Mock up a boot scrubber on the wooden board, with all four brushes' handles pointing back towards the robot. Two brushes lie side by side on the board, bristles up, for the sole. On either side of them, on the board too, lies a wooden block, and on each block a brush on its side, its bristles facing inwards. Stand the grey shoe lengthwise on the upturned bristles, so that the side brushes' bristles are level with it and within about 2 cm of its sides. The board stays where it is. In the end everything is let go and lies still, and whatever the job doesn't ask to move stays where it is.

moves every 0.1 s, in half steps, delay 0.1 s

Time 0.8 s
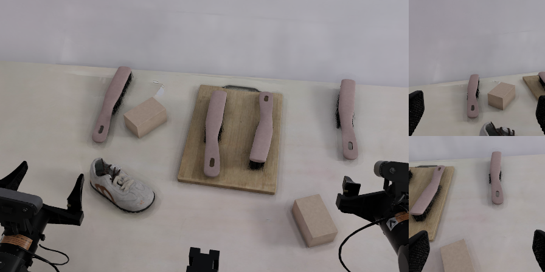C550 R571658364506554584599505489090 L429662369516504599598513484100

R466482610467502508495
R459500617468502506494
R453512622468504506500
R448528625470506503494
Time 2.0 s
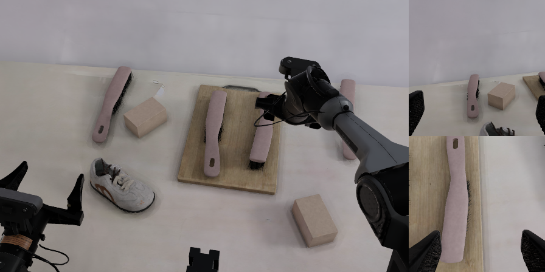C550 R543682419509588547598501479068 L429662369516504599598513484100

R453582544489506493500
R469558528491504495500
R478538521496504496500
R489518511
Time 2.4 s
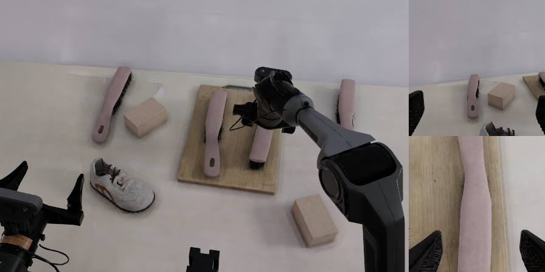C550 R535695424512590542597498478068 L429662369516504599598513484100

R497506506
R500500504
R500498504
R500498504
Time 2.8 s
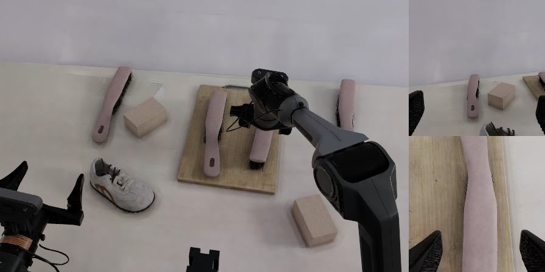C550 R535696425512590542597498477068 L429662369516504599598513484100

hold
hold
hold
hold
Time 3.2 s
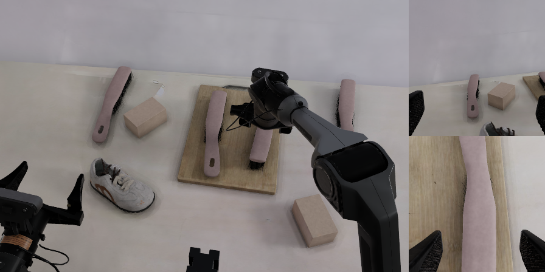C550 R535696425513590542597497476068 L429662369516504599598513484100

hold
R501526506
R499552512
R500570516
R500578516
R501564510
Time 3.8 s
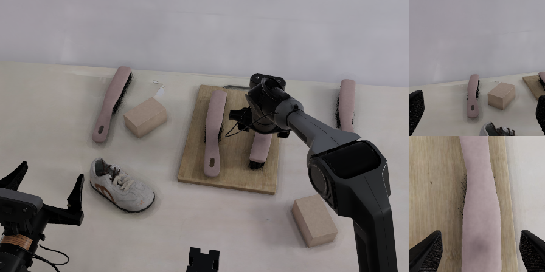C550 R535704427514590541597496476068 L429662369516504599598513484100

R503546508
R505526506500500500492
R504512504500500500492
R504506502500500502460
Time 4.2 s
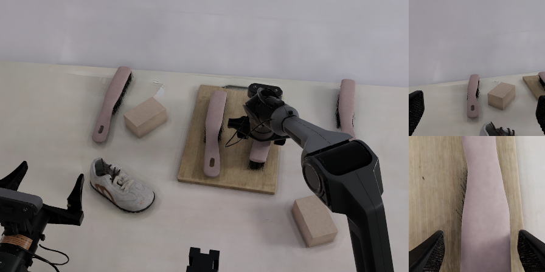C550 R535710427514590541597496477062 L429662369516504599598513484100

R504502504502500502460
R504500504502500502460
R502500502500500502465
R502492502500500502465
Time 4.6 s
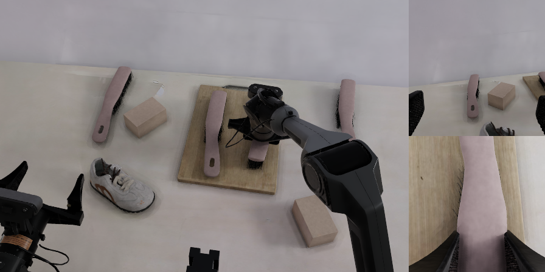C550 R535710428514590541597496477036 L429662369516504599598513484100

R504482500500500500465
R502466500
R500450498
R500434500
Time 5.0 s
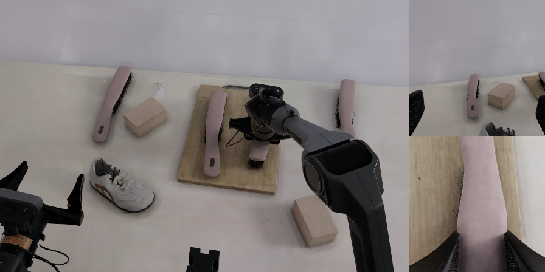C550 R535710427514591540597495476036 L429662369516504599598513484100

R498424502
R498440502
R498460500
R500474500
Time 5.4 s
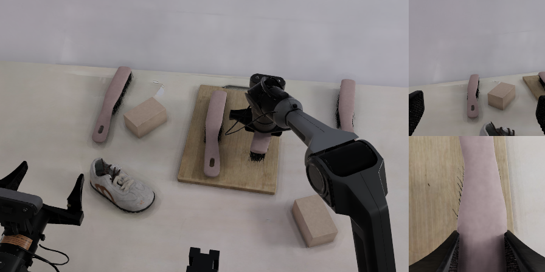C550 R535702428514590540597495476036 L429662369516504599598513484100

R500480500
R498480502
R498480502
R498482502
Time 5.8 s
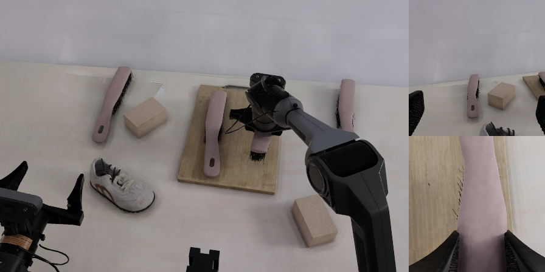C550 R535702427514591540597495476036 L429662369516504599598513484100

R500486502
R500494500
hold
hold
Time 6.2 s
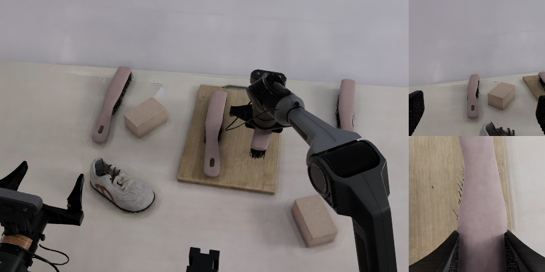C550 R535699428514590541597496476036 L429662369516504599598513484100

hold
R489484487500488500490
R477464474500478500490
R445458442500450500490
R416460413500428500490
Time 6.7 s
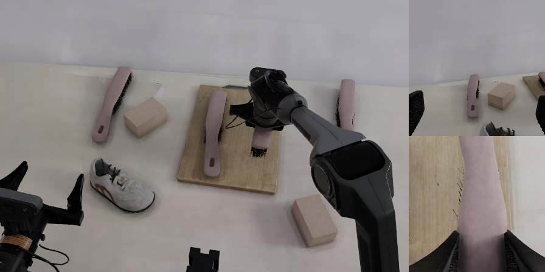C550 R534694425509590542599496486036 L429662369516504599598513484100

R394474395500406498490
R383484394502396500490
R390488398502392500490
R394490401502392500490
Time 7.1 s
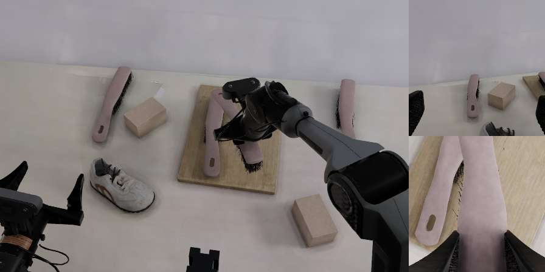C550 R517689407486591539591497541036 L429662369516504599598513484100

R401490402504394502490
R402490402504394502490
R404496398502394500490
R403502392500392498490
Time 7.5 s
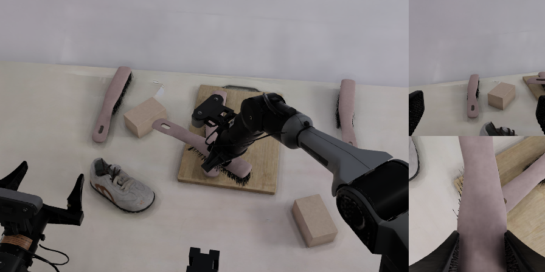C550 R502686393465590526552496585036 L429662369516504599598513484100

R405528390500392498490
R406552396500392500490
R427588422498408498490
R449610443496422498490
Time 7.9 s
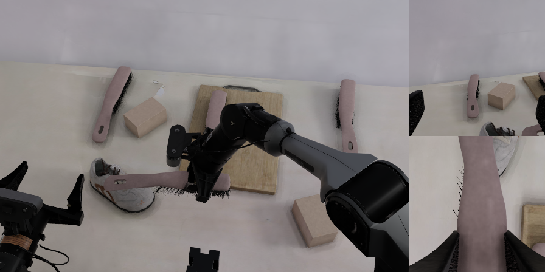C550 R488689379457590505502496600036 L429662369516504599598513484100

R470606465496442498490
R484592482498456500490
R489572489498476500490
R491558495500488500490
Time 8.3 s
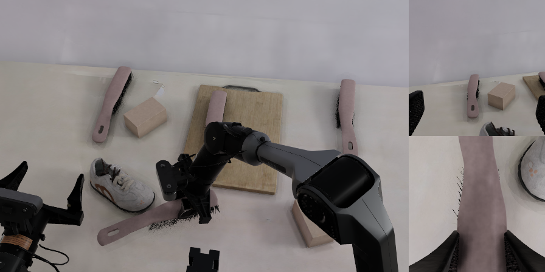C550 R484706373458590488467497594036 L429662369516504599598513484100

R494546497
R496542496
R497538490
R499536488
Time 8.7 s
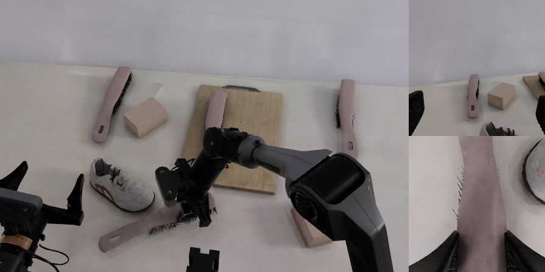C550 R483709374458590489465495594036 L429662369516504599598513484100

R501530488
R501526488
R501524488
R501522488
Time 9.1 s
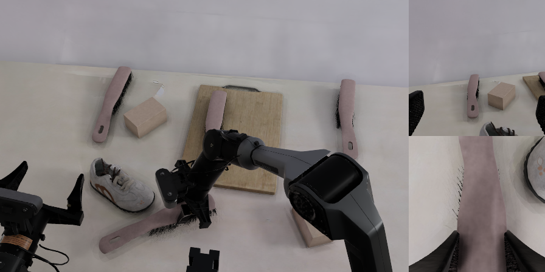C550 R483710374458590489466495594036 L429662369516504599598513484100

R501518492
R499510494
R500504498
hold
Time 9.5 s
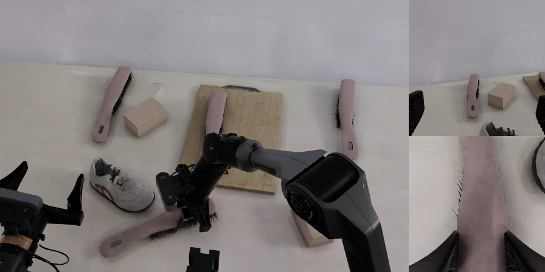C550 R483713373458590488466497594036 L429662369516504599598513484100

hold
hold
R500500500500500500523 L505496506488502499500
R500500500500500500523 L509490511476504499500
R500500500500500500518 L521470528464506498500
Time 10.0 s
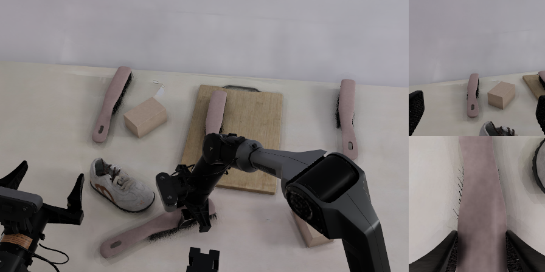C550 R483713373458590488466497594047 L429662369516506599598513483100

L531454541455508495500
R500488500 L541444560455508493494
R500476500 L548444571455508491494
R500456500 L556454586457506493494
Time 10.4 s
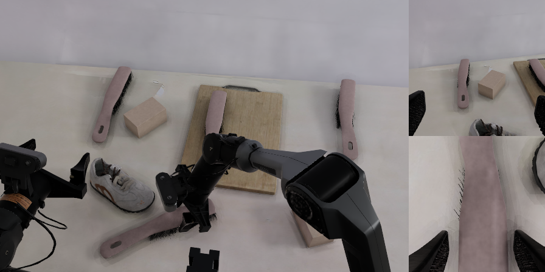C550 R483713373458590488466497594057 L435652378521530593597506476095

R500436500 L563462596459504495500
R522422500498512502500 L570476607461500496495
R546420499496526502500 L575488612464498500500
R592436496492550501506 L583504615466496502495
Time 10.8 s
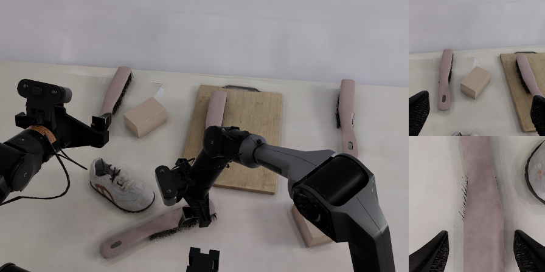C550 R484705373457590489469497595057 L445646393524547585596498474089

R628454496488568499506 L590518617466496502500
R647470498488586499508 L593536614470496503495
R647476504488596501506 L597546608472496503500
R645478504488602501508 L600560600474494505494
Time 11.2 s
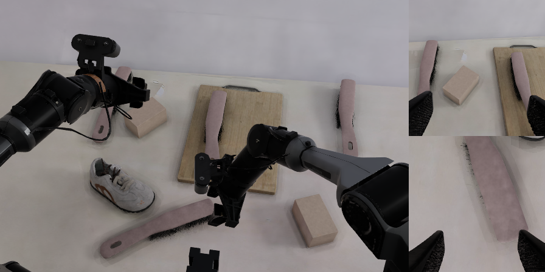C550 R508698370456590501513505599067 L463650415522564574597495476082

R645480504488604501506 L601570593476494505500
R647480502488606501508 L598584584479494506495
R651482501490604501506 L597592576481494506500
R653486499490598499508 L596602564483492508495
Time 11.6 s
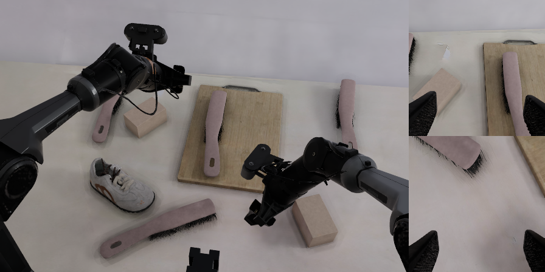C550 R529695369461591516560512579076 L478661429519572567598494479076

R655490499490594499506 L593608556483492508500
R635500499492574499500 L590616546485492508495
R615510499494558499500 L587620539487492508500
R574520500496536498500 L571608526489492507500
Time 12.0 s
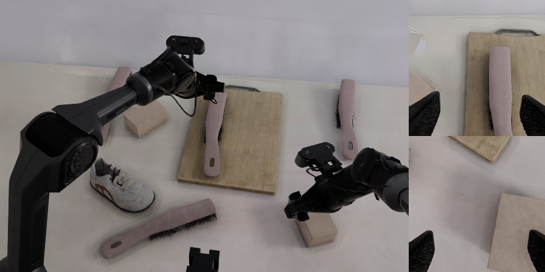C550 R554695368473592528592516536083 L496682439513579560598497483069

R547524503498524498500 L558594516491494507500
R525516503500514498500 L539566508495496507500
R514510502500508498500 L527546505496496504500
R508506503 L512524503
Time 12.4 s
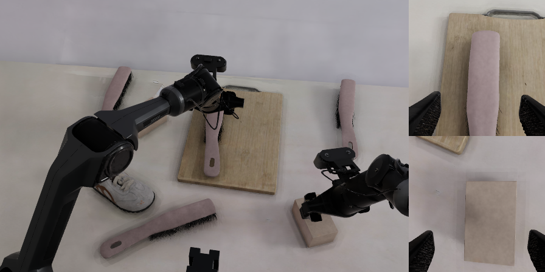C550 R559697368477593530595515528083 L504696441510582557599499485069

R506504501 L504510502
R506504501
R504504500
R504502500
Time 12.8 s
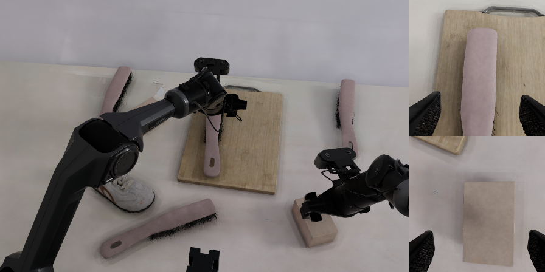C550 R560698369477592530595515527083 L505697441509582557599499486069

R504502500
hold
hold
hold
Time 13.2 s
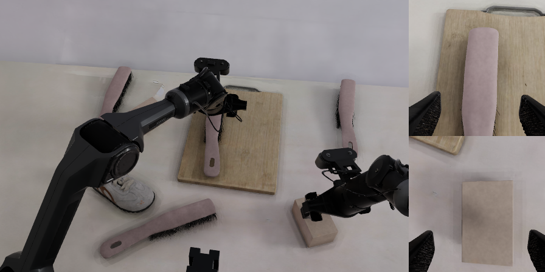C550 R560698369477593530595515526083 L505697441508582556599500486069

hold
hold
L503522506
L503544512
L506562517
